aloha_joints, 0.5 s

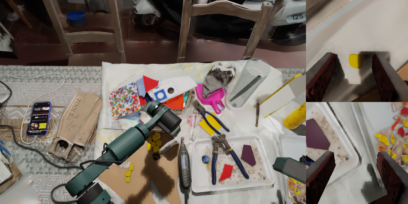R joints 126 -86 47 113 10 -130 -108, 373 -338 133, 30 -17 -94, -47 -88 1, 41. L joints -140 -118 134 -23 -18 60 0, 593 60 14, 21 -17 -96, -69 -73 -2, 34. Camera 231 101 848, 50 2 -87, 0 -100 -2
[-2.437, -2.054, 2.345, -0.394, -0.309, 1.054, -0.009, 0.40, 2.198, -1.496, 0.827, 1.967, 0.183, -2.261, -1.883, 0.48]

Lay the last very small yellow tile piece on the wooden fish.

[-2.460, -2.069, 2.350, -0.337, -0.340, 1.027, -0.006, 0.00, 2.198, -1.496, 0.827, 1.967, 0.183, -2.261, -1.883, 0.48]
